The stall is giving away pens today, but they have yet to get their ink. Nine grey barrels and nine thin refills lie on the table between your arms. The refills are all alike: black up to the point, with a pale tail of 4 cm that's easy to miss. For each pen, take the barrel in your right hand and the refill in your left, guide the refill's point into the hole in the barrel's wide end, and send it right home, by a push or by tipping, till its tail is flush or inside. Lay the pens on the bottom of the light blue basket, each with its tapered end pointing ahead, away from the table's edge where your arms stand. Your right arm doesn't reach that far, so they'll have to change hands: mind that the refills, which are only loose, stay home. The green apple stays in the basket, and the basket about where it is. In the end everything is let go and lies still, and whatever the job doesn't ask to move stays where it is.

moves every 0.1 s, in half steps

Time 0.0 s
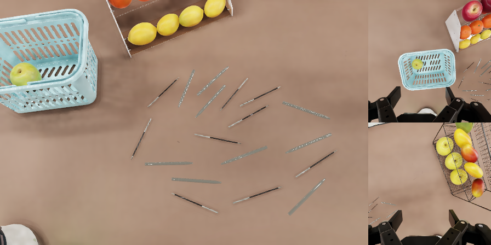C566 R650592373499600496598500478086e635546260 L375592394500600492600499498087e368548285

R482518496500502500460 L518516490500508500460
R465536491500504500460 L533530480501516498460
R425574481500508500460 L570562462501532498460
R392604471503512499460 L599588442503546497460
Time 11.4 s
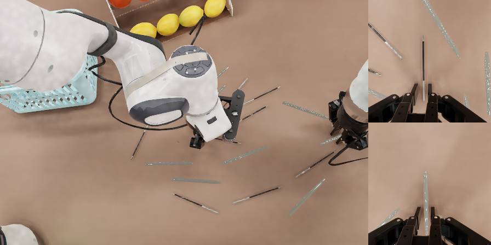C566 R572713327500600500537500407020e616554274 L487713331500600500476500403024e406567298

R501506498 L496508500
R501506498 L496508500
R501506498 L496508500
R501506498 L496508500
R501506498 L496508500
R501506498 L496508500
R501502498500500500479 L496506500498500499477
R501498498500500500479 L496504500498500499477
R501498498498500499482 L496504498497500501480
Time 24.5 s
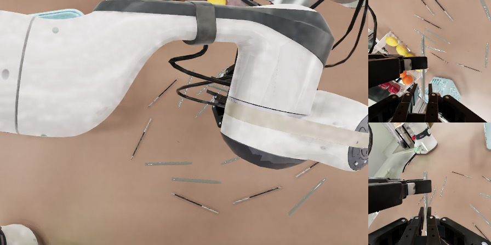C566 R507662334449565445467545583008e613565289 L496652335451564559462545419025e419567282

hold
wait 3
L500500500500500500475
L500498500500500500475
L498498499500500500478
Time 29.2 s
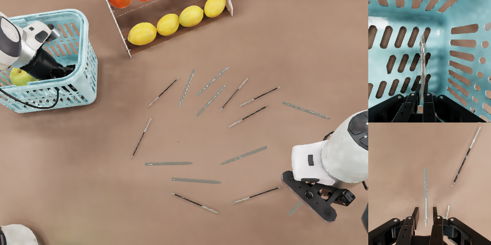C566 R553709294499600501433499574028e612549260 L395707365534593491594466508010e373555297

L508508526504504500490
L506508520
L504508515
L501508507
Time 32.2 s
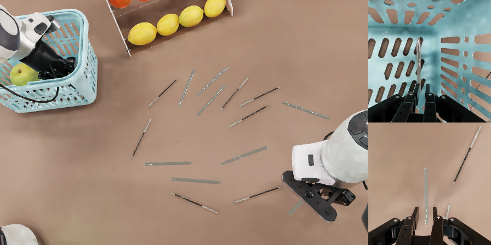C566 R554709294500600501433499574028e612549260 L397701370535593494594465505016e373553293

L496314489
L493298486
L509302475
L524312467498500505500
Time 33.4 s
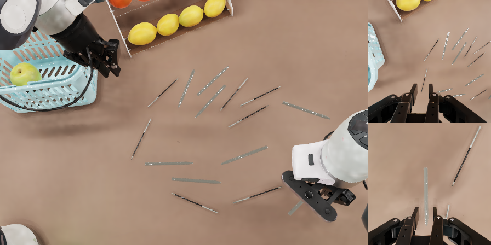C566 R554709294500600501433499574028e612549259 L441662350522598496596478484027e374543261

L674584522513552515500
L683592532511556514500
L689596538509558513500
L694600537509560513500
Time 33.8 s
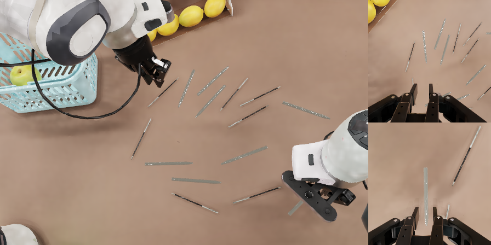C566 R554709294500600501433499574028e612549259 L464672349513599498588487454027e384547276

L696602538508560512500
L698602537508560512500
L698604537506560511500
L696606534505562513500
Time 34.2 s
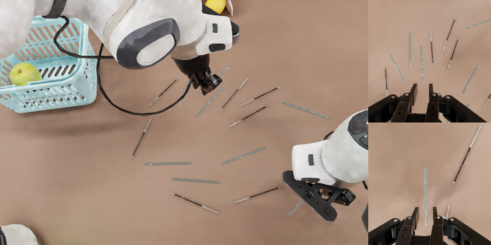C566 R554709294500600501433499574028e612549259 L491683350508600500570494428027e400559291

L684612535502560514500
L672618536502558516500
L626628537501542513500
L586638537501528512500
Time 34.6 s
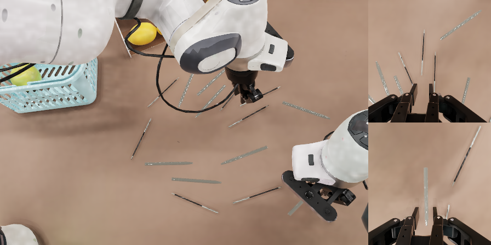C566 R554709294500600501433499574028e612549259 L514696349503600499549498413027e415577301

L544610538500514509500
L518576537501508507500
L507540534504504506500
L502518529504504506500
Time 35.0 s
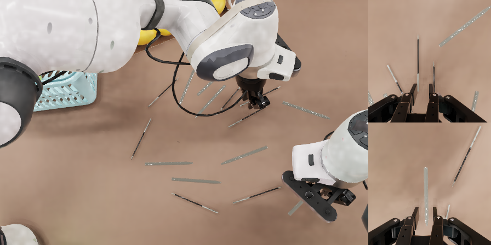C566 R554709294500600501433499574028e612549259 L518706351503600498546497411027e421586304

L498512523504504506500
L496516518503504508500
L498518514504502506500
L500518509
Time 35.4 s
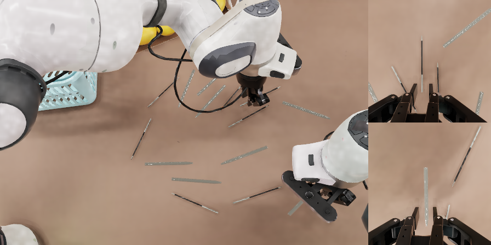C566 R554709294500600501433499574028e612549259 L517706353501600499545499411027e421588304

L502514505
L501506503
hold
L497494501
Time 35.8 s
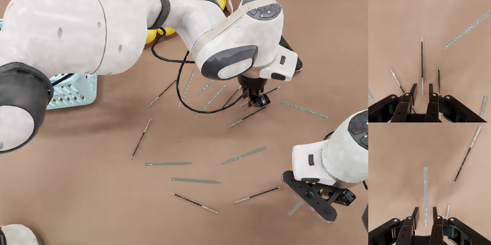C566 R554709294500600501433499574028e612549259 L518709354500600500544500410027e423590304

L498494499
L496496498
L495496498
L495496498
L495496498
L495496498
L495496498
L495496496
L495496496
L495498496
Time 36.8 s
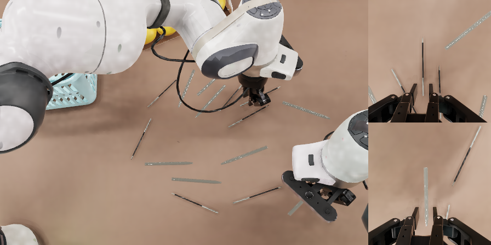C566 R554709294500600501433499574028e612549259 L518708354500600500544500410027e422590304

L495500496
L497500497
hold
hold
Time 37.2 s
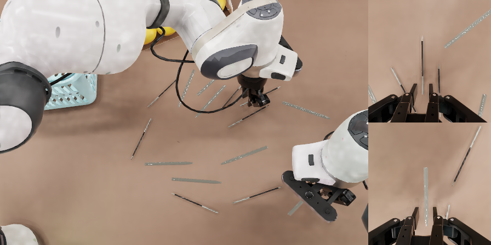C566 R554709294500600501433499574028e612549259 L518708354499600500545500411027e422589304

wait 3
R498506499 L499508502
R497512497 L499516502
R495514496 L498518504
R495520498 L501522503
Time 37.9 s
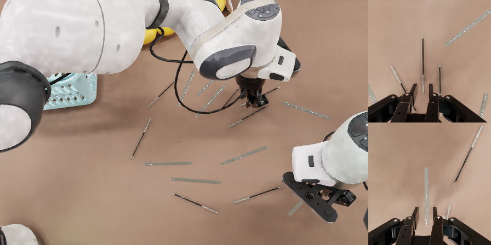C566 R554709294500600501432499574028e612549260 L516709354499600500545500411027e422589304

R495524498 L505524504
R492526499497502501492 L508524506
R490526498497502501492 L512524508
R486524496497502503495 L514522508
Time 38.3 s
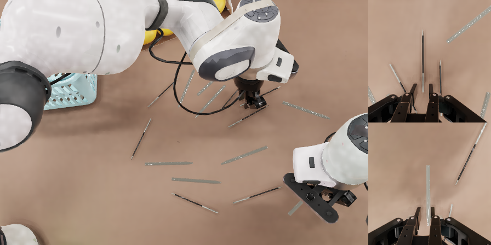C566 R555710294501600501432500574020e612549261 L515710353498600499545500411027e422589304

R486522498 L514522508
R483520499 L516522509
R485518500 L516522509
R484518502 L516520509
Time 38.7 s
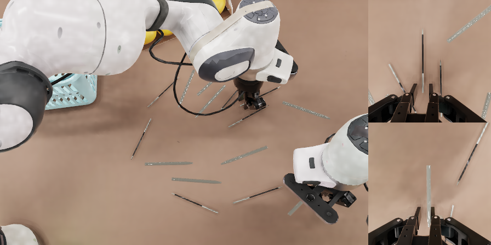C566 R555711293501600501432500574020e611550262 L515711353498600499545500411027e422590305

R484516502 L516518509
R482516501 L517518510
R485514500 L517516510
R489510500 L514516508
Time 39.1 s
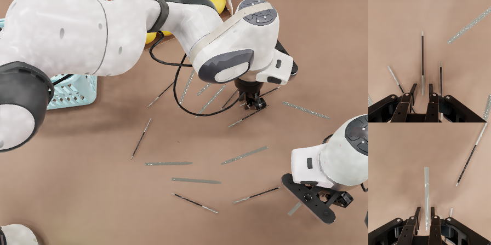C566 R554712293500600500433500574020e610551263 L516712354499600500545500411027e422590305

R493506501 L513510506
L511504505
L509504504
L505504502
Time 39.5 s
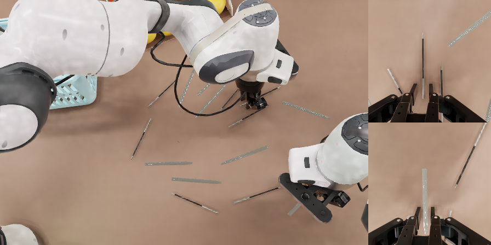C566 R553713293500600500433500574020e609552265 L517713354500600500545500411027e423591305

R503496499 L504504500
R503496499
R503496499
R503496499 L496504498
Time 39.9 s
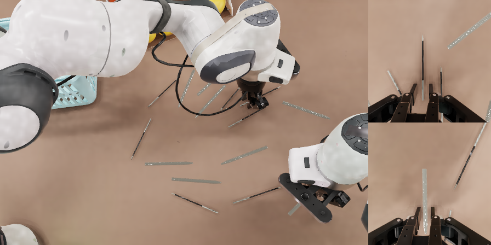C566 R553713294500600500433500574020e609552265 L518713355500600500545500411027e423592305

R503496499 L496504498
R503496499 L496504498
R503496499 L496504498
R503496499 L496504498
R503496499 L496504498
R503498499 L496504498
R503498499 L496504498
R503498497 L496504498
R503498497 L496504498
L496504498
L496504498
L496504498
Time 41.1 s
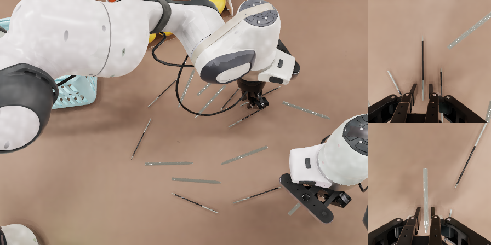C566 R553713293500600500433500574020e610551264 L518713355500600500545500411027e423592305

L496504498
L496504498
R500502500500500500479 L496504498499500502474
R500502500500500500479 L496504498499500502474
R500502500500500500482 L497504497497500501477
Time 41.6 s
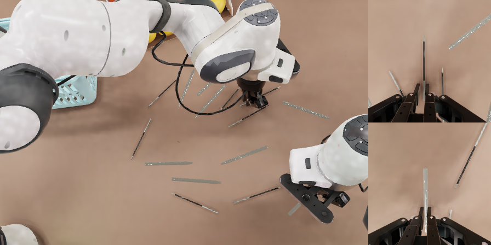C566 R553713293500600500433500574008e610551264 L518713355500600501545501411010e423592305

R500502500500500500492 L496502494497500501487
R499500502500500500492 L495500491
R499500502500500500492 L496500489
R501474503 L494470489
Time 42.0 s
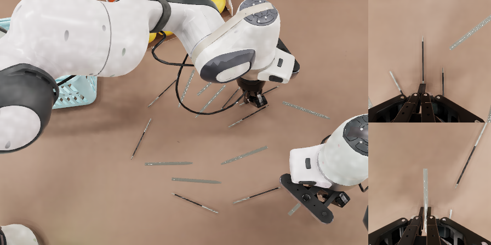C566 R553713293500600500433500574008e610551263 L518713356500600501545501411002e423592305

R500450504 L492440488497502501500
R505404522490504507492 L471388472500512504498
R516366542484508515492 L447340456501520507498
R516354580468518527492e557464388 L413308434504532511498
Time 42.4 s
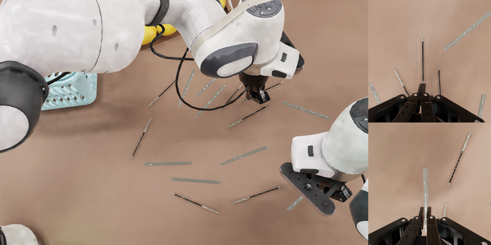C566 R552705294498600496436501577008e613548257 L519706355501600502543502410002e422588304

R509348612453528540492e551476440 L381296420507540514498
R476382636436540550492 L357298409513548524498
R447426652424548556492 L343306405519552531498
R423482656413550551492 L348320409534558551498
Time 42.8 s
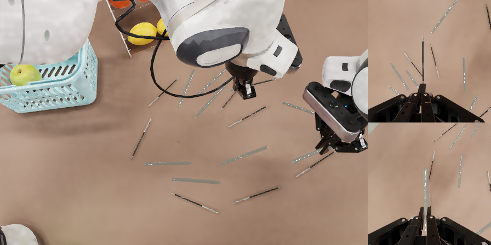C566 R553683312473592471454514588008e620546254 L507674345493599511521512403002e411566292

R406524659403550548492 L358330416547562565498
R391530635419538538492e495628759 L387356434557562583498
R382518611437528528492e494622706 L417380447563558594498
R402508572460516519492 L466432463552544583498
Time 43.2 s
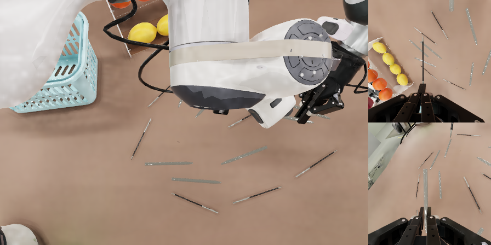C566 R542685329452571449467540586008e619558282 L493653336465582545482541411002e408558278

R425494540476508513492 L510478478540532571498
R454490523487504509492 L522502495521516545498
R476490515492504507492 L514512508507506527498
R487496514495504506492 L499504517500500515498
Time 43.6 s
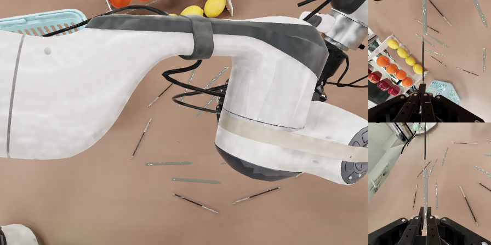C566 R535683331450567446468544584008e618562288 L497654332455566560463548420002e419564276

R492500512495504506492 L488486517498498510498
R495502511495502506492 L484476510497498507498
R496504509496502505492 L486474502497500507498
R497504507 L487482499495502506498
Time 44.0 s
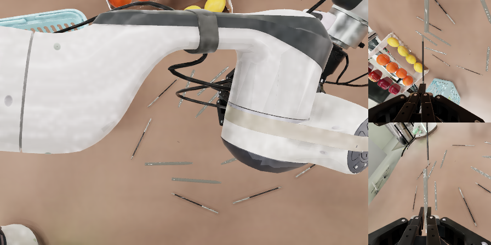C566 R535683332448565445468545583008e619563289 L497653335453565560464548420002e420566277

R497504503 L489490495496502505498
L490496493
L492498494
R501496498 L492500494
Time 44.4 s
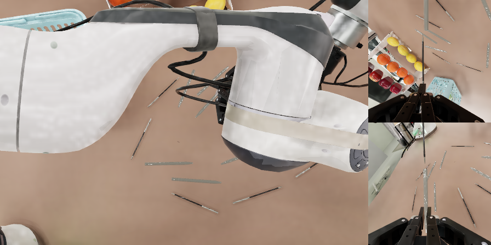C566 R534684333447564444468546583008e619564291 L496652335452564560462546420002e420566277

R503498499 L494502495
R503498497 L494504495
R503498497 L493504497
R503498497 L495504498
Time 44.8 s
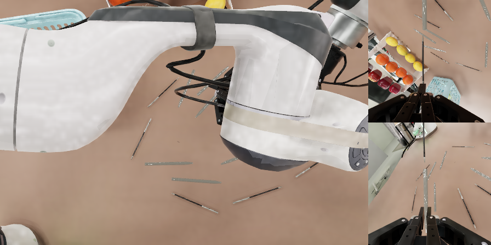C566 R534684333447564444468545583008e619564290 L496652334451565559462545419002e419565277

R503498497
R503498497
R503498497
R503498497 L504502500
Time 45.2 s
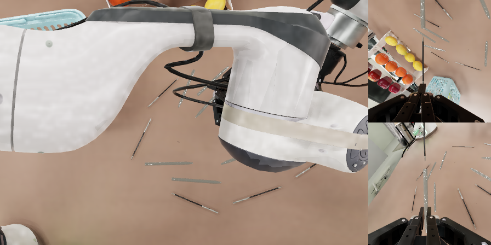C566 R534684333447564445468545583008e619564290 L495652334451564559462545419002e419565277

R503498497 L504502500
R503500497 L504502500
R503500497 L504502502
R503502497 L504502502
L504502502
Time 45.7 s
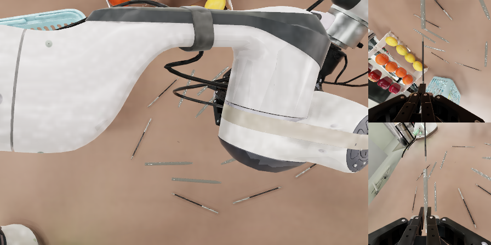C566 R534683332448565445468545583008e619564290 L495652334452565559462545419002e419565277

hold
hold
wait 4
R486490502
R473480505
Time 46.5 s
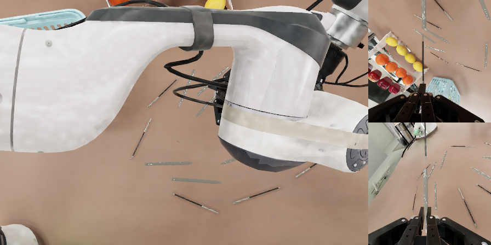C566 R535683332447565445468545583008e619564290 L495652334452565559462545419002e419565277

R475480506
R478484505
R483490503
R488494503
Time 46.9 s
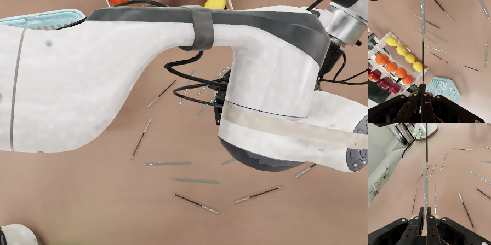C566 R533681333447565445467544584008e618563289 L495652334452565559462545419002e419565277

R489496504
R490498502
R492500503
R496502500
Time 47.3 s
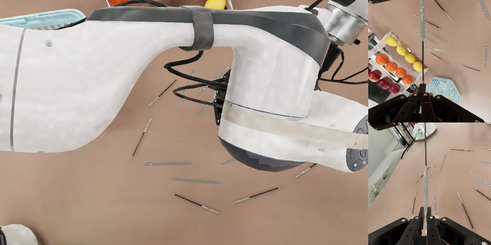C566 R532680333447565445468544584008e618563289 L495652334452565559462545419002e419565277

R497504501
R499506502
R499506502
R499504502
